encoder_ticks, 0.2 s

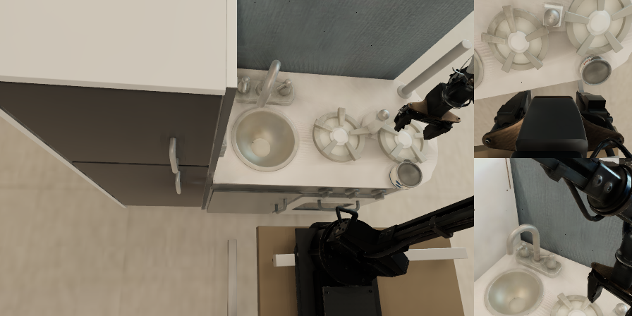R joints -34 12 23 -2 63 -21, 228 -167 178, -14 5 -99, -24 -97 -2, 56. Camera -8 251 700, 30 -13 -95, -1 -99 13
1657,2185,2308,2030,2770,1811,56

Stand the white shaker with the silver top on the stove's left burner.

1664,2208,2292,2036,2757,1820,56
